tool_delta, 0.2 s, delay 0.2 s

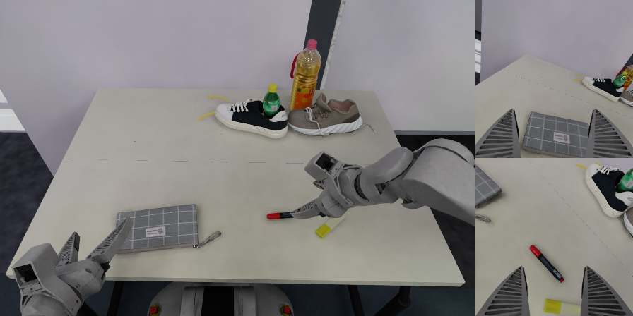R 189 685 494, -25 85 47, 62 -23 75, 95. L -281 633 369, 3 36 93, 94 -33 10, 119. Camera 815, 1 73 68, 100 -2 0

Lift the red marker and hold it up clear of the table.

R521532487516487476493
